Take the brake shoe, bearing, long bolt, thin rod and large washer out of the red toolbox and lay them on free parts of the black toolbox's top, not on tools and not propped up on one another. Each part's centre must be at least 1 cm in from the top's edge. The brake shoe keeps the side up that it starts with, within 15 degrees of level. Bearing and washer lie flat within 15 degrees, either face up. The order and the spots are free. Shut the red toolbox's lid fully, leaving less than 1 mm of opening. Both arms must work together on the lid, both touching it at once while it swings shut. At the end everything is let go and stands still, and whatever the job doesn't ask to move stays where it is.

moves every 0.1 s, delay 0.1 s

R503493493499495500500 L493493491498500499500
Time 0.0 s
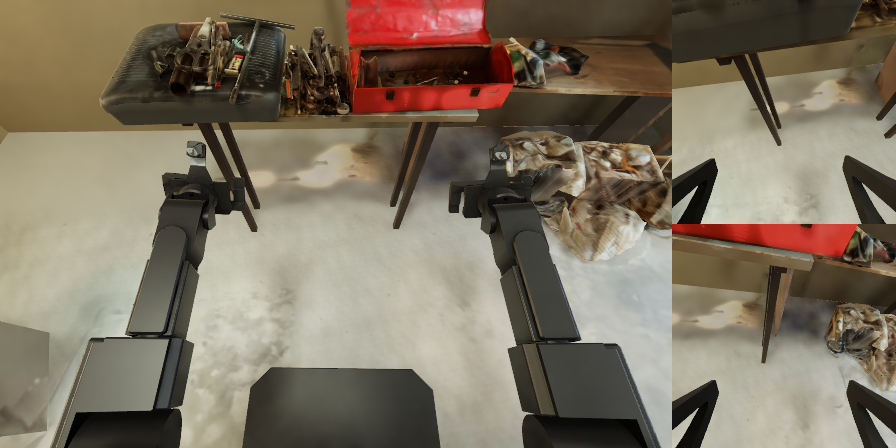C560 R577628351511552585598483497100e584605232 L436628351489552585599515504099e431606232

R507485487498490501500 L487484481497499498500
R520470477498485500490 L473466468497498498495
R528460471498482499490 L462457459495497498495
R531452467499479498486 L456448455495497500493
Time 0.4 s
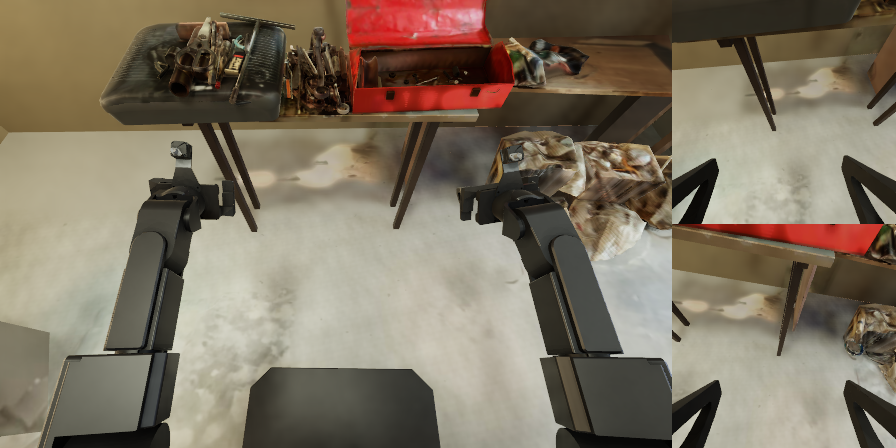C560 R579622342490558581597489520089e596600227 L429623340491563577600508504094e426604226

R528452465498477499492 L459444454495498499500
R529453465497477498488 L460444453496498499494
R529455465497477498493 L459445453496498499500
R528456465497477498488 L460448452495498499495
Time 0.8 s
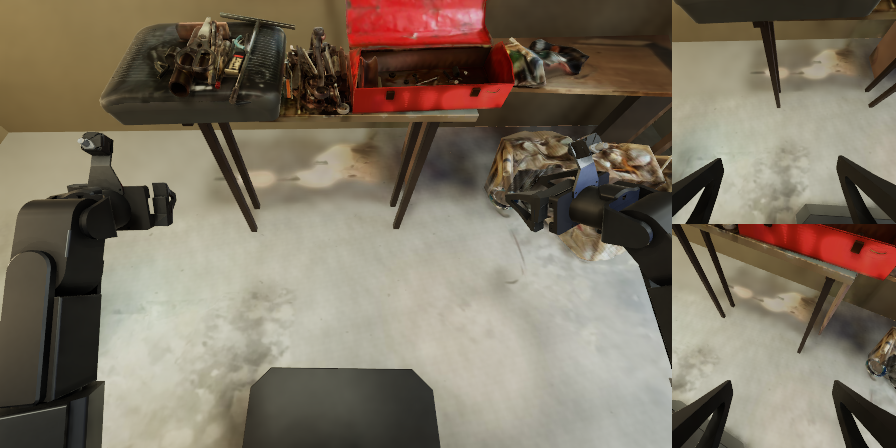C560 R587603328460560569584495554072e619583220 L414605321495573568600501506087e414598215

R528460464495477498492 L459447453494498500500
R526466469495480498489 L463452456494498500495e454461470
R528474474495484498494 L464455460496497502500e453455469
R522484481495489499495 L474468468495499504500
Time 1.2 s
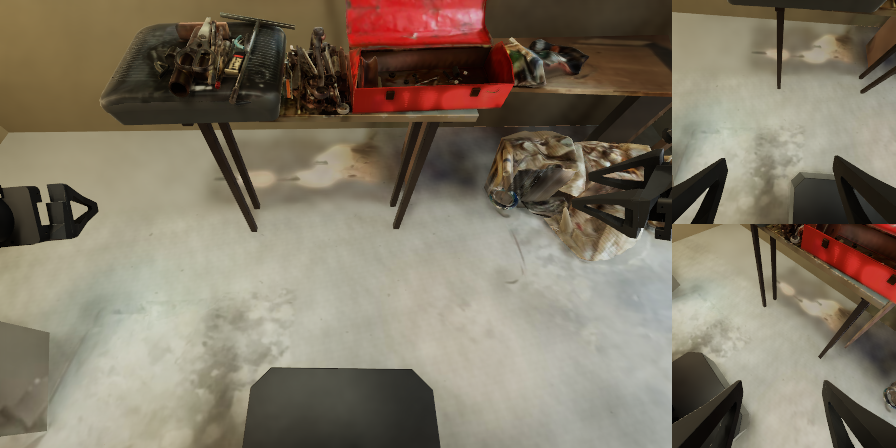C560 R593586314439562549562498579058e636563217 L400588304496580559600498509081e401588206

R519491487496493498500 L483476479498499502500
R510497494498497499500 L495487491e487482489
R507504498 L497495495e490486491
R503505500 L501498496499502502500
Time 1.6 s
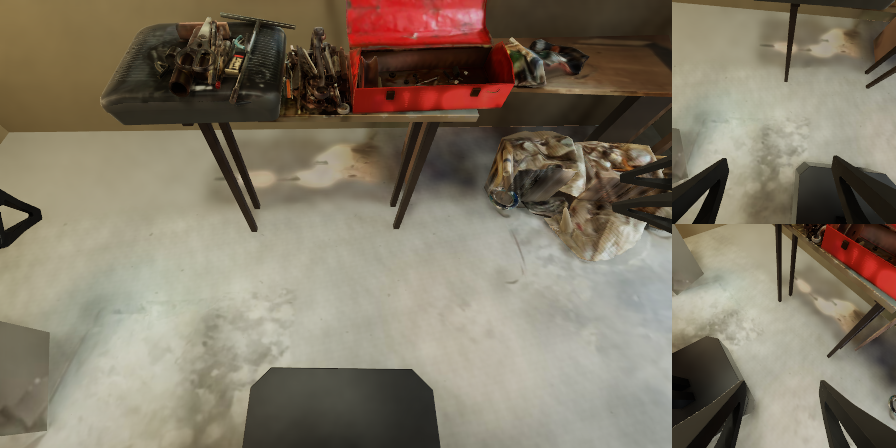C560 R597583311437564544556499583056e641554217 L394583298494582557599499512081e393579200

R503504500 L503497500
R503504500 L503497501
R503504500 L502497501
R502504500 L502498500
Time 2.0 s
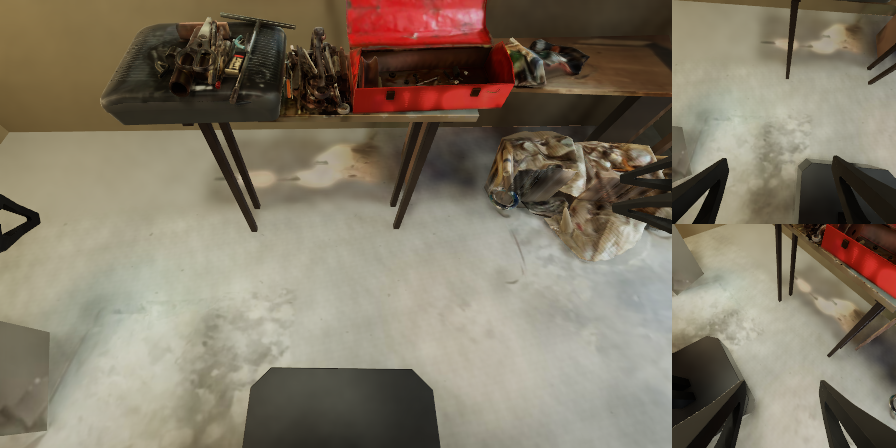C560 R597583311437564544557499582056e641554217 L395583298495582557599499511081e392578199

R501503500 L501498500
R501502500
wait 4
B505499499
B509497499
B514496498
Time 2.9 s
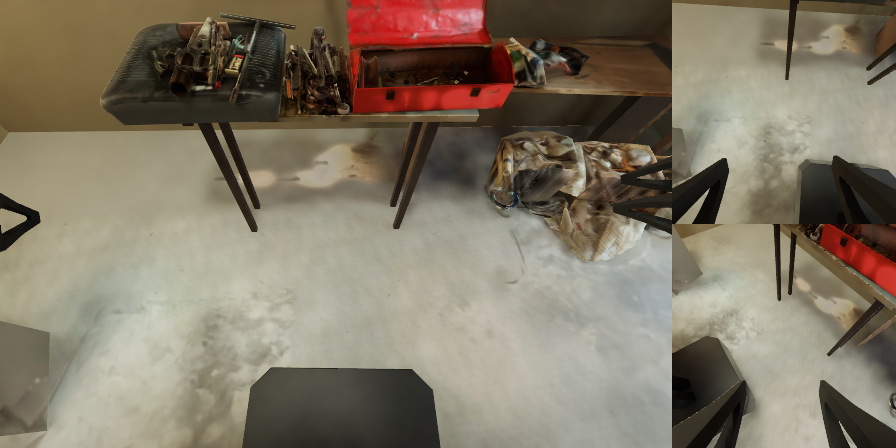C560 R598583311437564544557500582056e641554218 L395582298495581558599499510081e392578200

B518494498
B519493498
B520493498
B520493498
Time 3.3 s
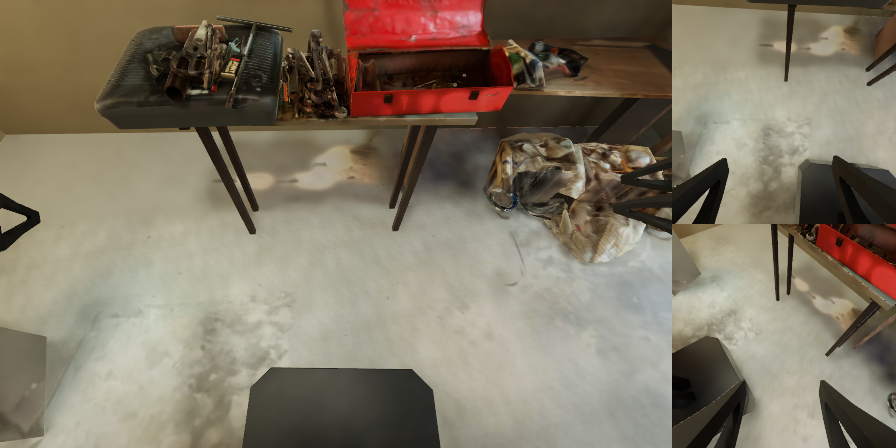C560 R599584311438564545558500581056e640554217 L396583301496581558600499509081e391578202

B520493498
B520493498
B519493498
B519493498
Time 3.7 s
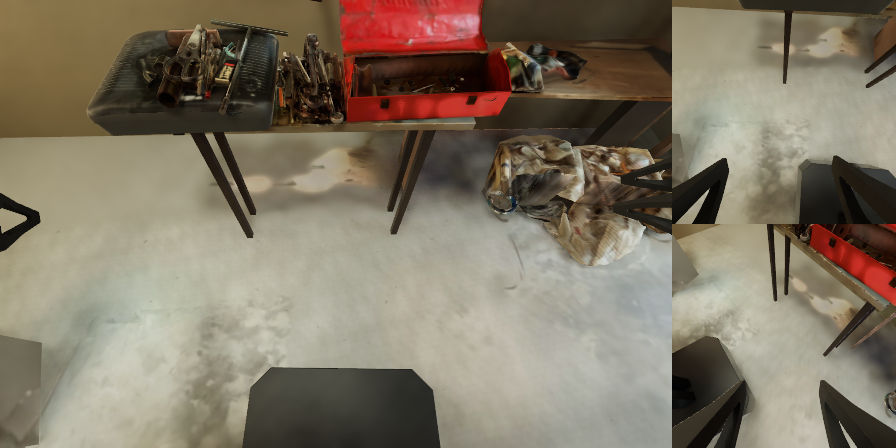C560 R596585312437564544557500582056e639555218 L393584298495581558599499511081e390579199

B519493498
B519493498
B520493498
B520493498
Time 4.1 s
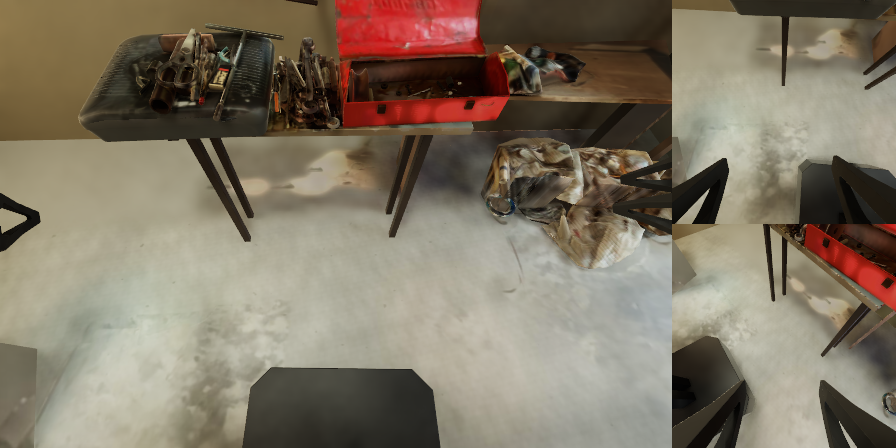C561 R595584310437564543556500583056e639554217 L393583296494581558599499511081e390578197

B520493498
B520493498
B520493498
B519493498
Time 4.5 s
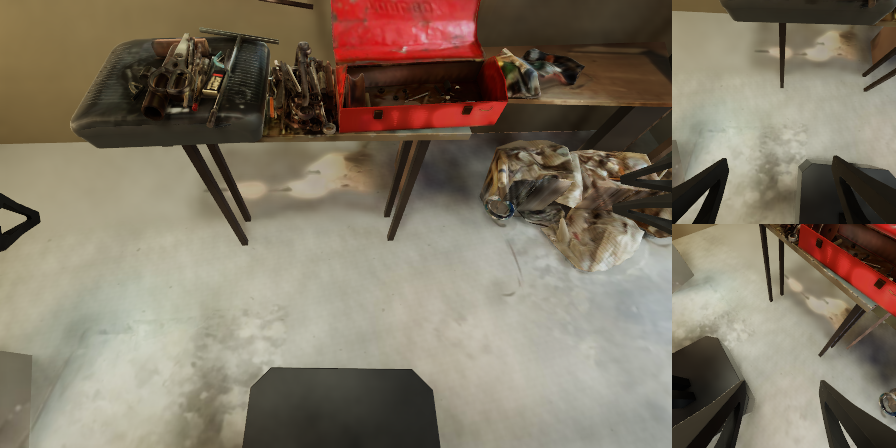C560 R597583313437564543556500583056e641553220 L395582298494581558599499511081e392577199

B519493498
B519493498
B519493498
B520493498
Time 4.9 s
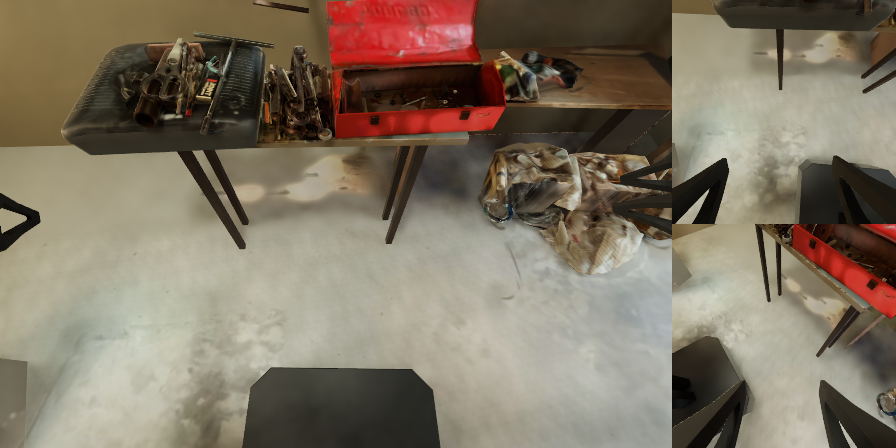C560 R597585309438564545559500581056e638555214 L394584300496581558600499508081e389579201

B520493498
B520493498
B520493498
B520493498
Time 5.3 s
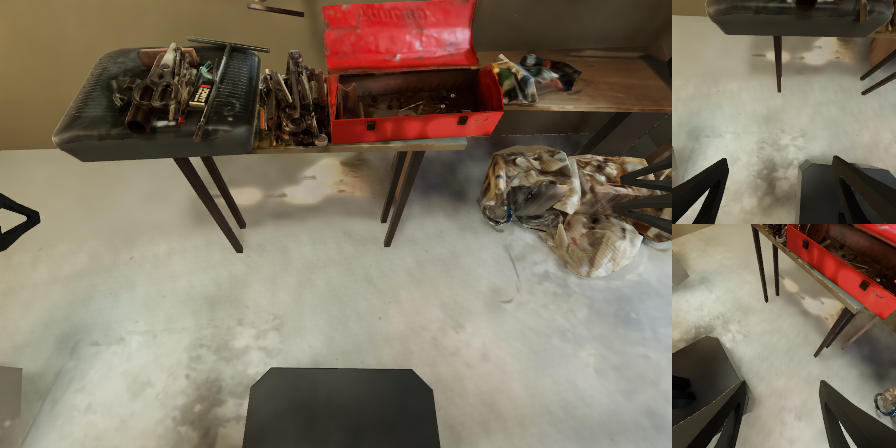C560 R598584306437564544557500582056e641554212 L396583294495581558600499510081e392578195

B519493498
B519493498
B519493498
B519493498
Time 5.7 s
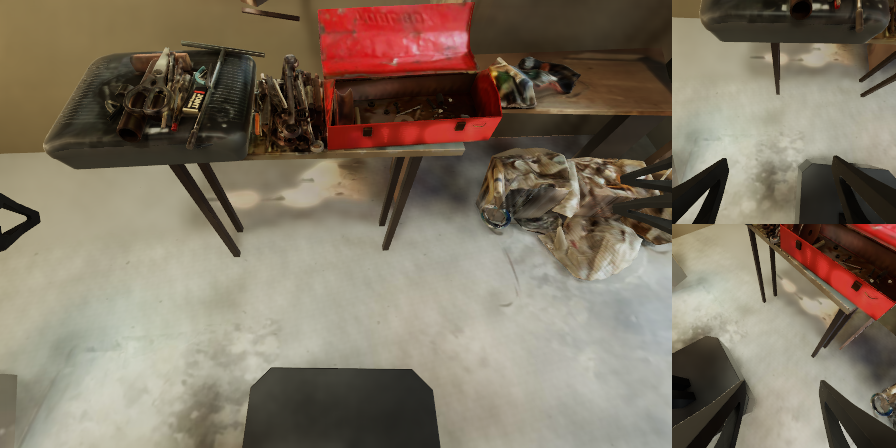C560 R598583310438564545558500581056e639553216 L395582300496581558600499509081e390577201

B520493498
B520493498
B520493498
B520493498
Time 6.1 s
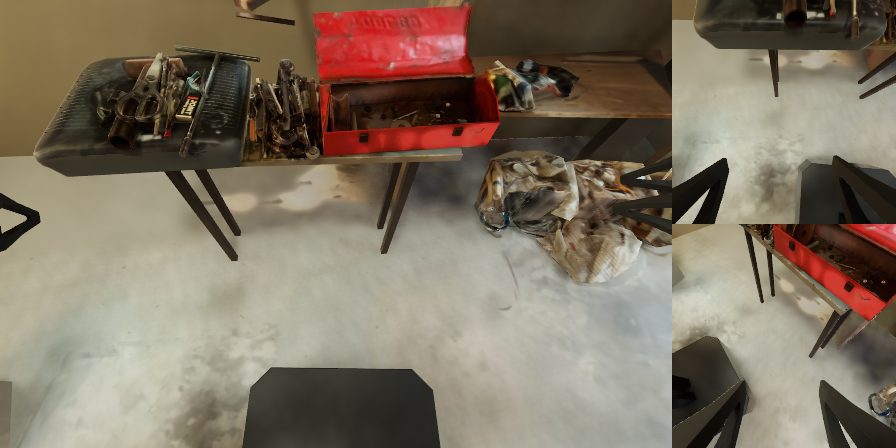C560 R598585312438564545558500582056e640555217 L396584301496581558600499509081e391579202

B520493498
B520493498
B519493498
B519493498
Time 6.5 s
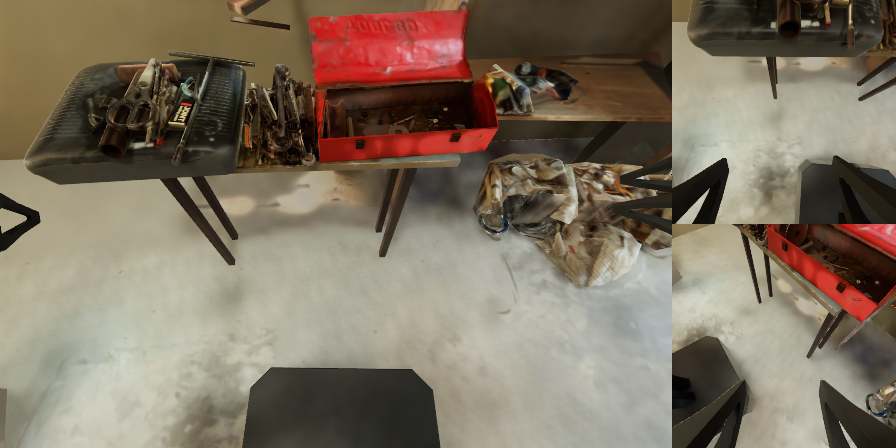C560 R598583309438564545558500581056e640554215 L396582300496581558600499508081e390578201

B519493498
B519493498
B520493498
B520493498
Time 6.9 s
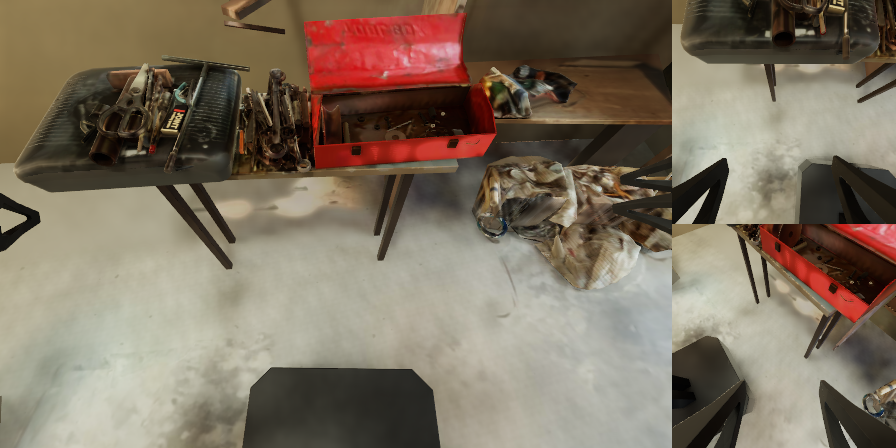C560 R593582311437564544558500582056e635552217 L390581299495581558600499510081e386577200

B520493498
B520493498
B520493498
B520493498
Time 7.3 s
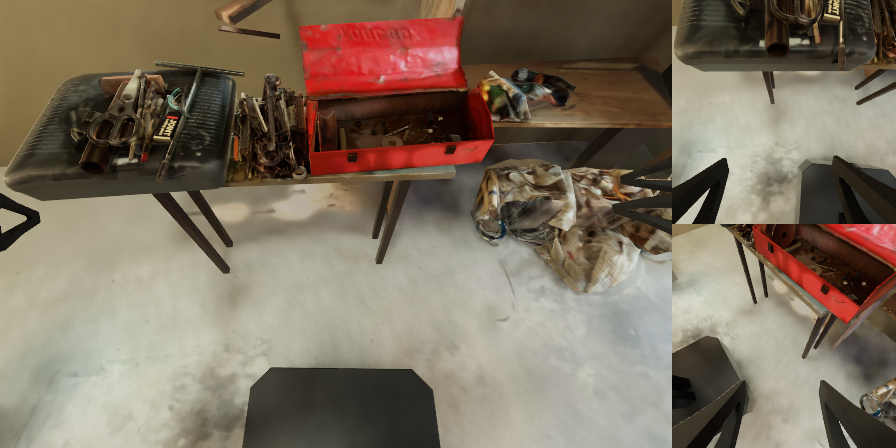C560 R595587311437564544558500582056e637558217 L392586300495581558600499509081e388582201

B519493498
B519493498
B519493498
B519493498
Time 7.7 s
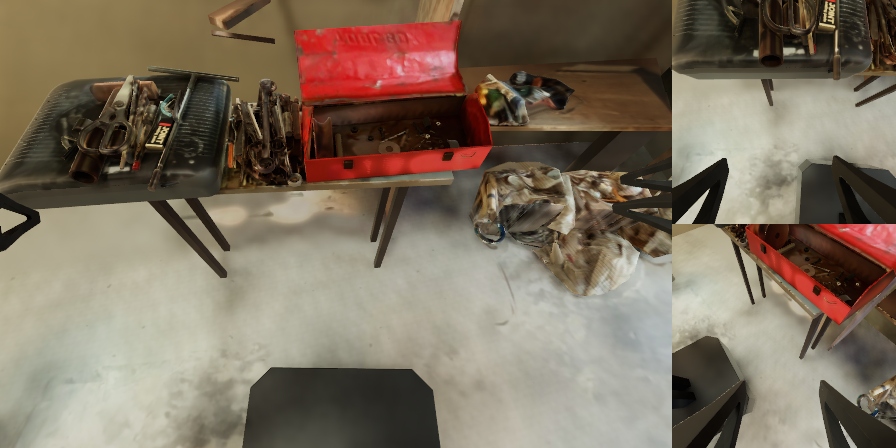C560 R596586314437564544557500582056e639556220 L393585301495581558599499510081e390580203

B520493498
B520493498
B520493498
B520493498
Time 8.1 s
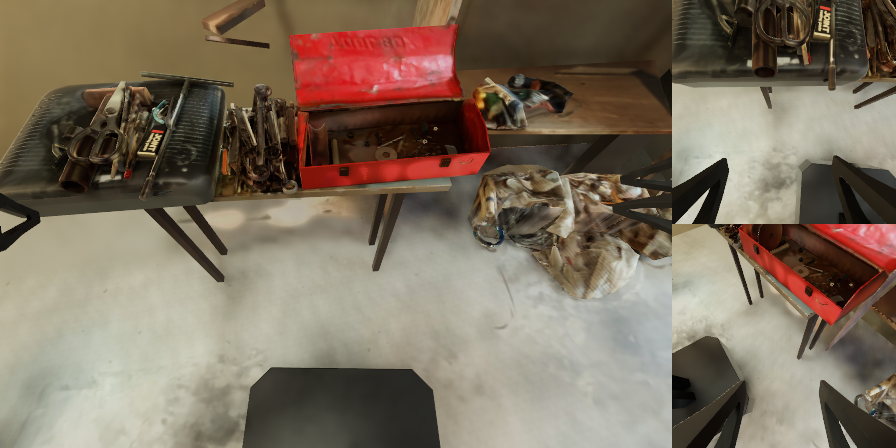C560 R599584312437564544558500582056e642554218 L397583301495581558600499509081e393578202

B520493498
B520493498
B519493498
B519493498
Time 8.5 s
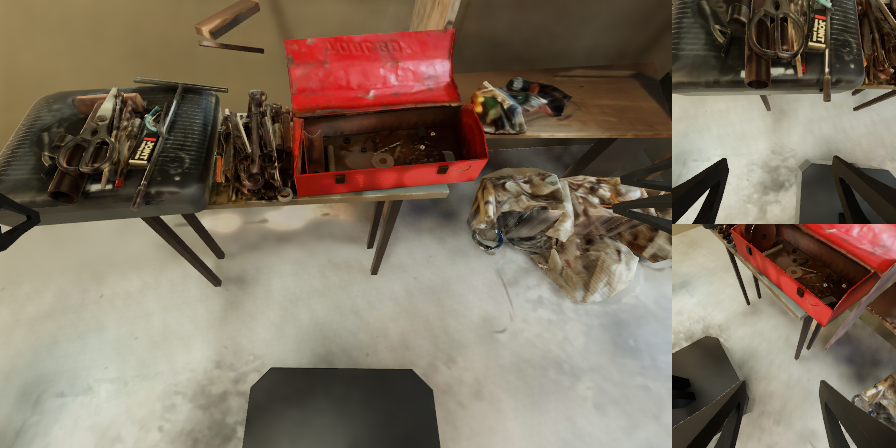C560 R600585311437564544557500582056e643555217 L398584299495581558600499510081e394580200

B519493498
B519493498
B520493498
B520493498
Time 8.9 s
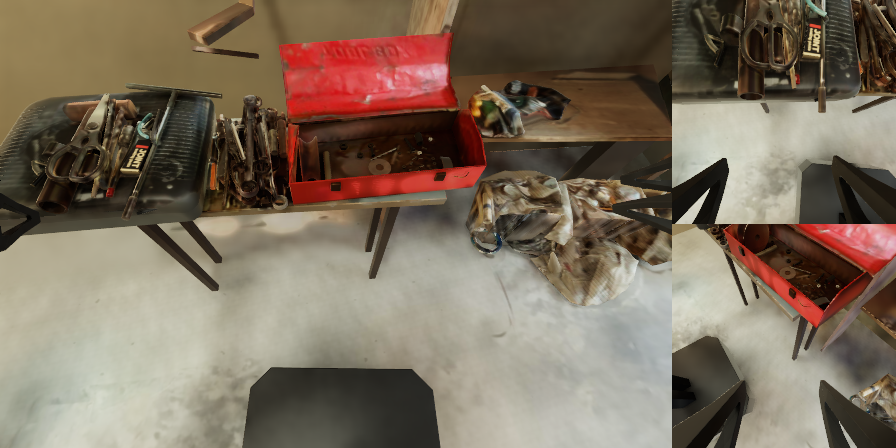C560 R596582312438564545558500581056e638553218 L394581303496581558600499508081e389577204

B520493498
B520493498
B520493498
B520493498
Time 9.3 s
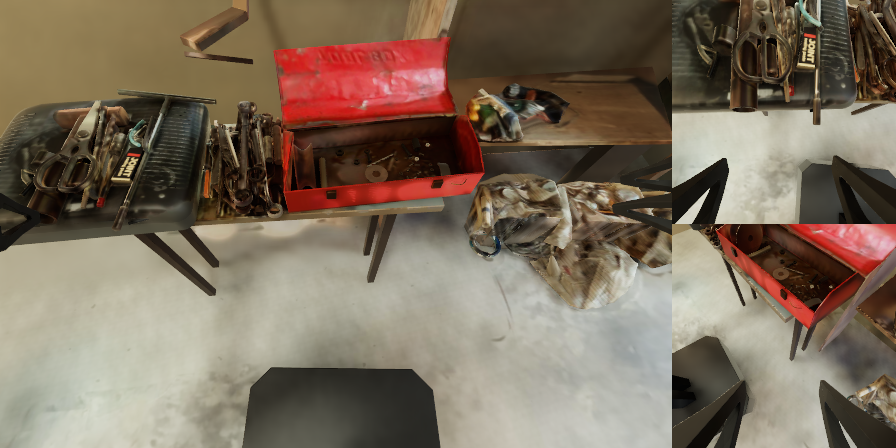C560 R598586313437564544558500582056e640556219 L395585302495581558600499509081e391580203

B519493498
B519493498
B519493498
B519493498
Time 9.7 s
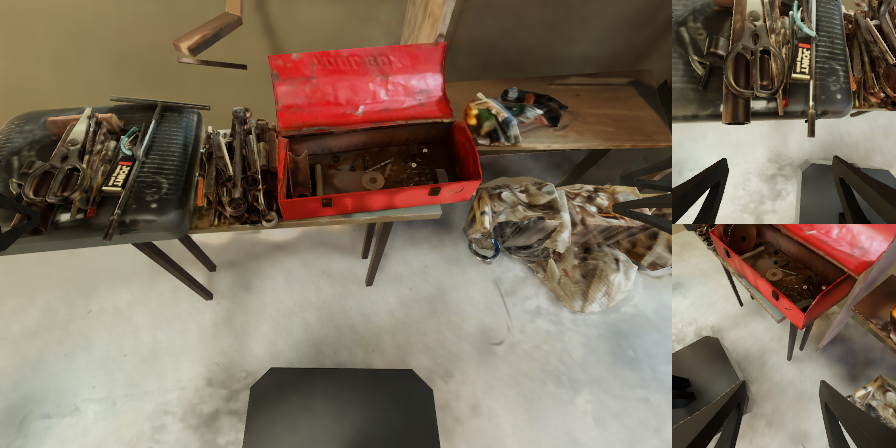C560 R597584311437564544557500582056e639554217 L394583299495581558600499510081e390578200

B520493498
B520493498
B520493498
B520493498
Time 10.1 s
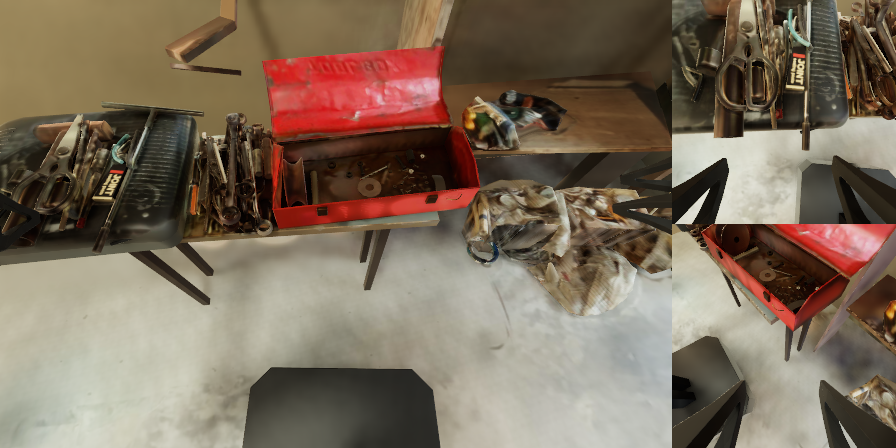C560 R595583311437564544557500582056e637554217 L392582299495581558600499510081e388578200

B520493498
B520493498
B520493498
B519493498
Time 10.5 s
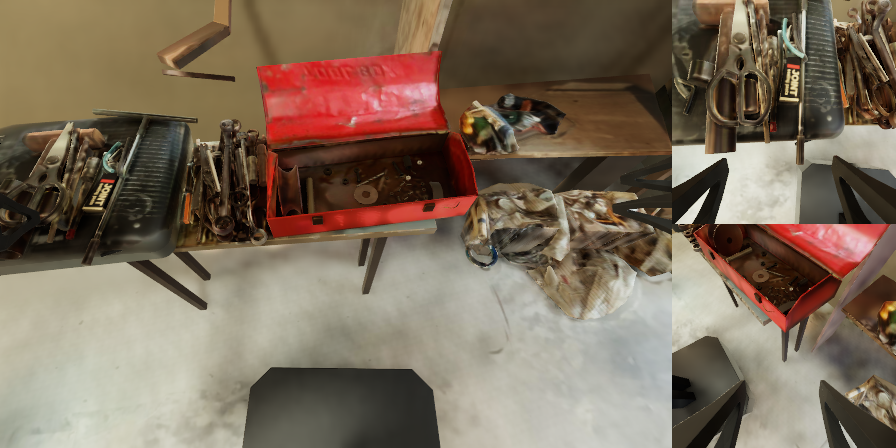C559 R597583316437564543556500583056e641553223 L394582301494581558599499511081e392577202

B519493498
B519493498
B519493498
B520493498
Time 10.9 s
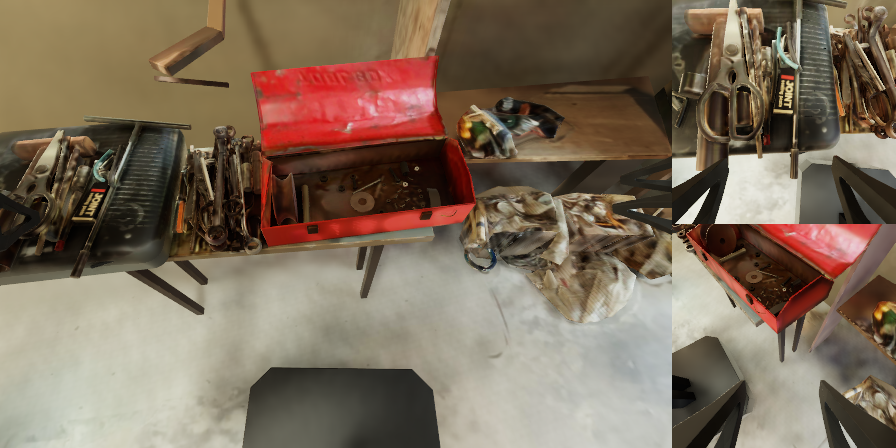C561 R601586313437564544557500582056e644557219 L399585300495581558599499510081e395581201

B520493498
B520493498
B520493498
B520493498
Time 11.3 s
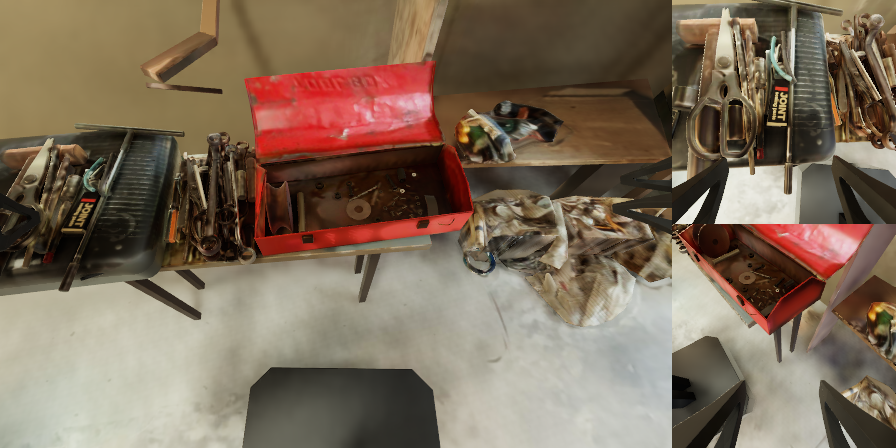C560 R595583314437564544557500582056e638553220 L392582302495581558600499510081e389577203

B520493498
B520493498
B519493498
B519493498
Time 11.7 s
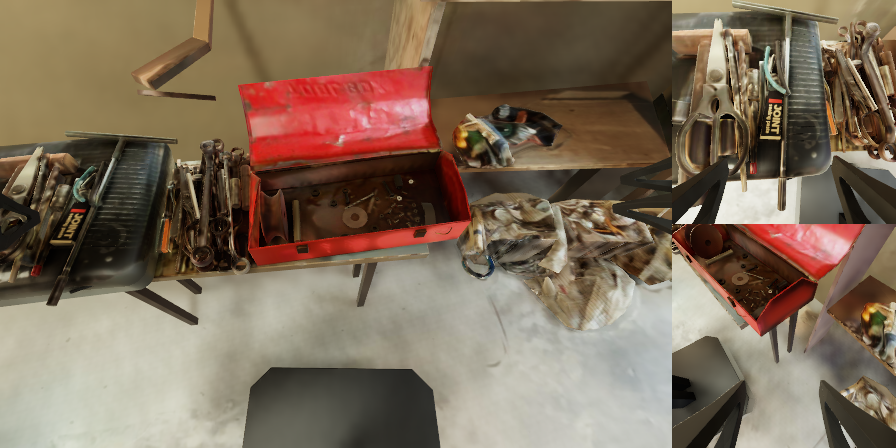C559 R601583312438564545558500581056e643553217 L398582302496581558600499509081e393577203

B519493498
B519493498
B520493498
B520493498
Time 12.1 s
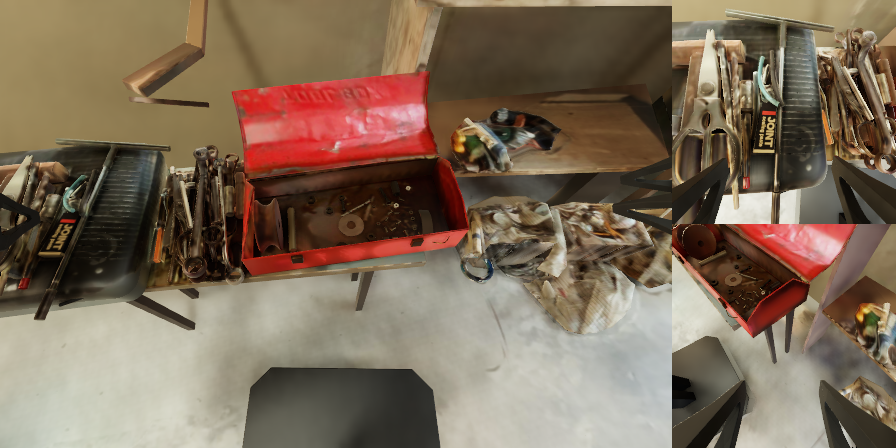C560 R595581316437564544557500582056e637551222 L392580304495581558600499510081e388575205

B520493498
B520493498
B520493498
B520493498
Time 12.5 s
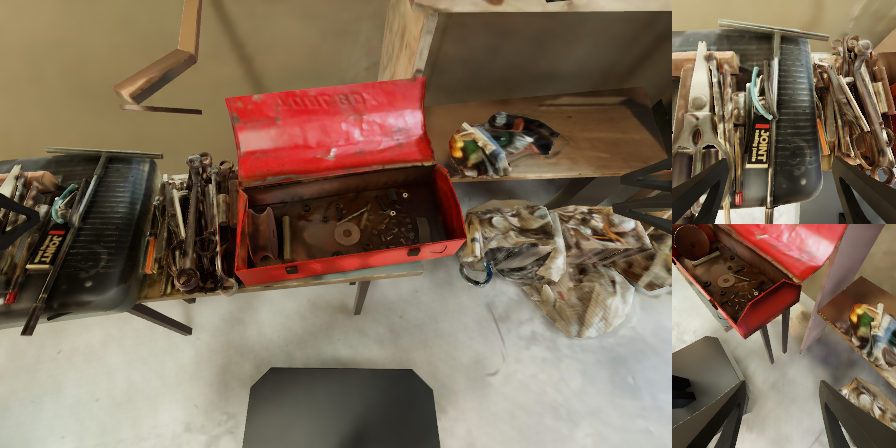C560 R597584311438564545558500582056e639554216 L395583300495581558600499509081e390578201

B520493498
B519493498
B519493498
B519493498
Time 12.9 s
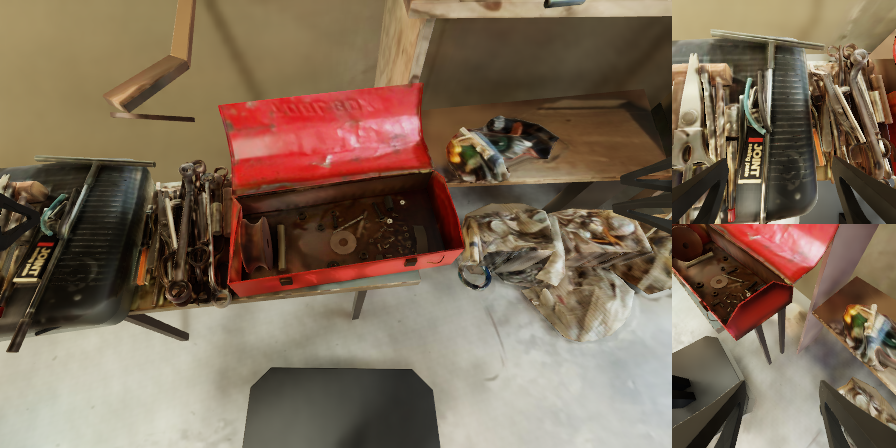C559 R597584311437564544557500582056e640554217 L395583297495581558599499511081e392578198

B519493498
B515495499
B510496499
B506498499
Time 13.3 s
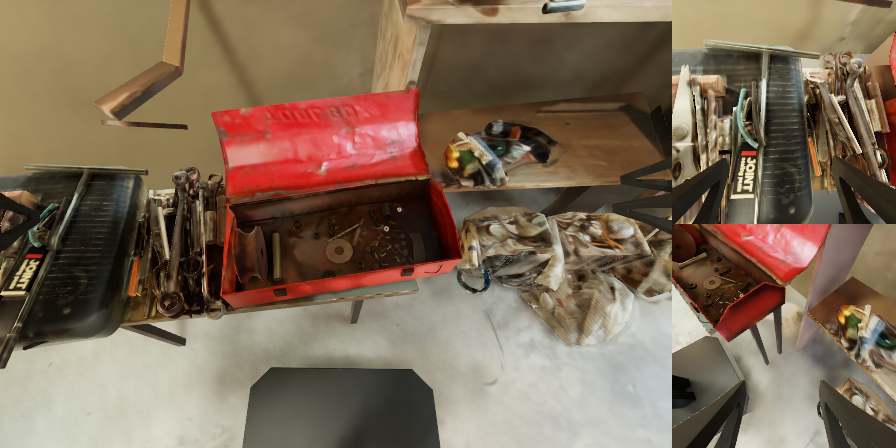C560 R597584315436564543556500583056e642555222 L395583299494581558599499512081e393579200

hold
hold
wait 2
L513505503496504501500
L526509505492509502500
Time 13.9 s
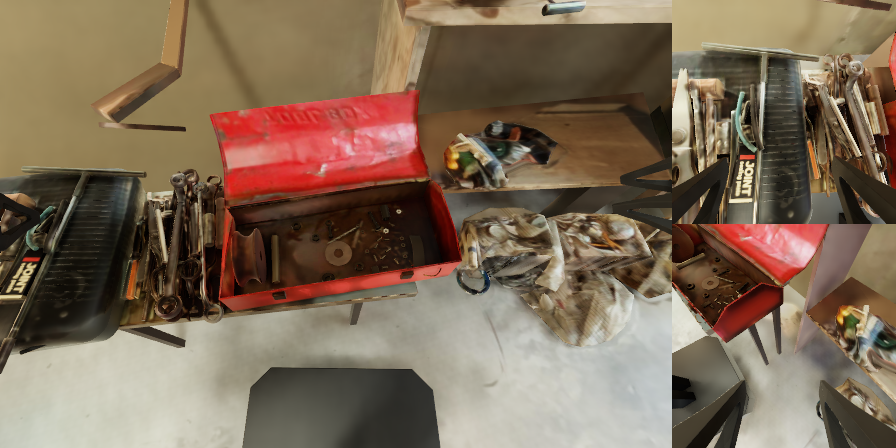C559 R596583312437564544558500582056e638553218 L395583300496583556600499509081e387575204

L547512511487516504500e469473533
L557514513484520505500e457458551
L564517512480525508494
L566518512480524506494
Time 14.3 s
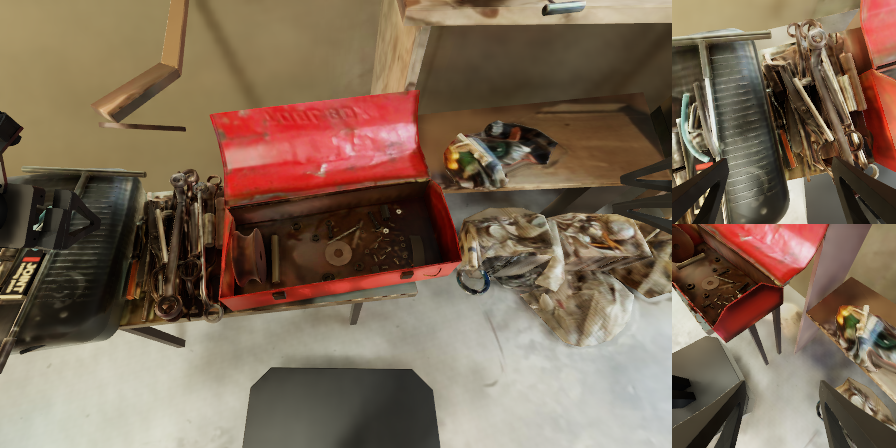C559 R596583312437564544558500582056e638553218 L415589304502593537599504485079e378564221

L568519512480525506495e484449603
L567521511479525507500e500448613
L571524511477524508500e519451622
L574527512475523510500e539455628
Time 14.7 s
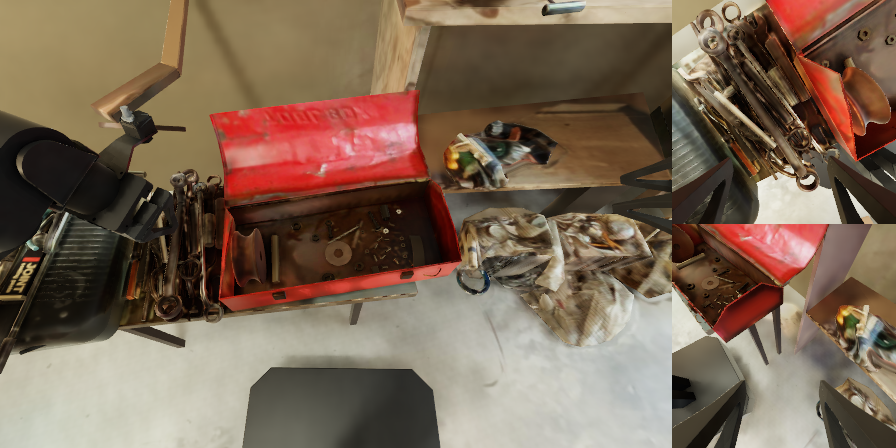C559 R596583312437564544558500582056e638553218 L438593307506599516591501458074e377551254

L581526513482511509500e559472625
L592524513489499507500e578491618
L595521509495492505494e590503599
L587517505498492502494
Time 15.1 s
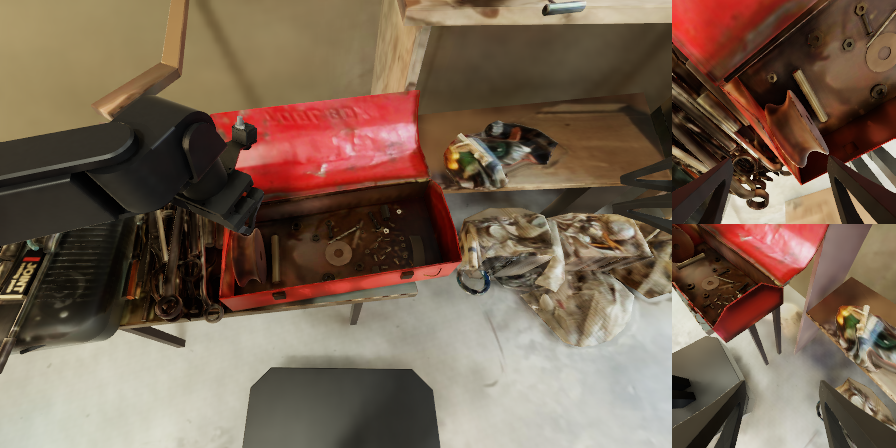C559 R596583312437564544558500582056e639553218 L470600311500600500591500459072e397546288

L570523503499487501494
L563528506500484502500
L549539504499485501500e560526515
L538548500498488501500e546532502
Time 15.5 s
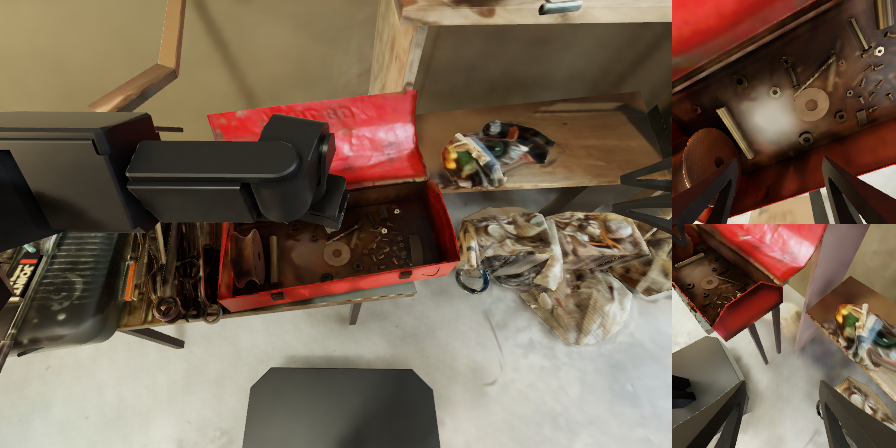C559 R596583312437564544558500582056e638553218 L496609312502600502598498478066e423554303

L514546499498489502500
L502542501499489502500
L501524501499493501500
L500509502499497501500e504502500
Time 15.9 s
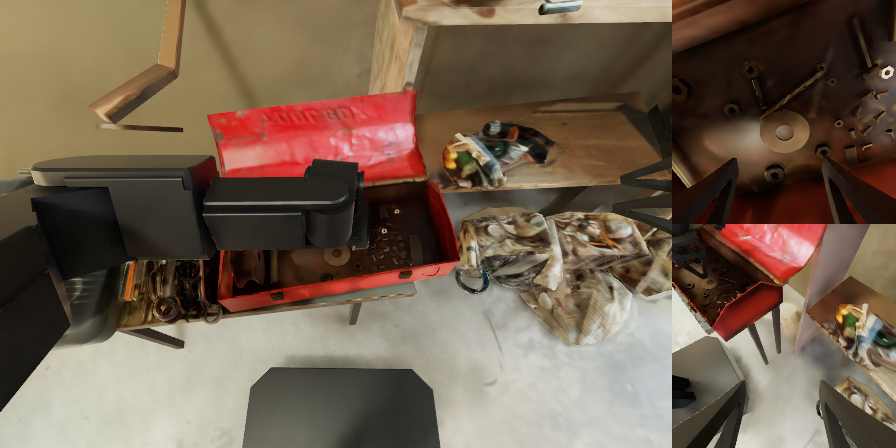C559 R596583312437564544558500582056e638553218 L498624311499600499600501490066e432563302

L502500504e504496504
L502498505
L502500503
L502500502
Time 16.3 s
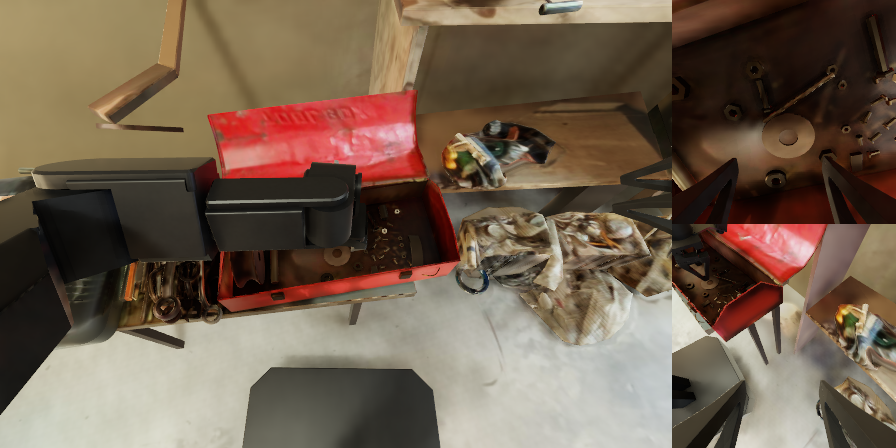C559 R596583312437564544558500582056e638553218 L498624312500600499600500491066e432564301

L502501501
L502501501
hold
hold
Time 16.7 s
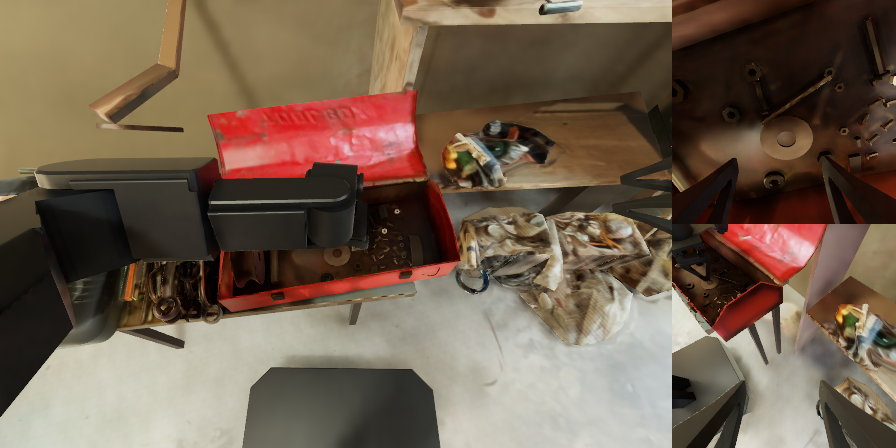C559 R596583312437564544558500582056e638553218 L499624312500600499600500491066e433564302

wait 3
L503509500
L505518499
L505522496
L502523493
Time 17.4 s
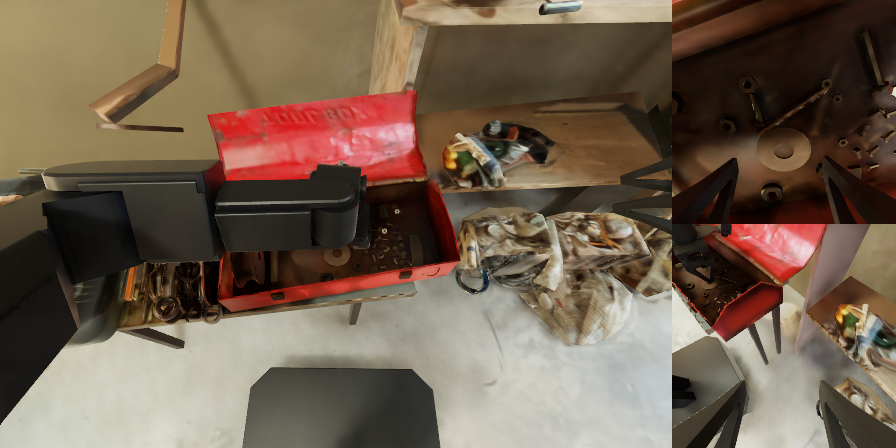C559 R596583312437564544558500582056e638553218 L500629312499600500600501490066e434566301

L500517497
L500514500
L500509498
L500507497
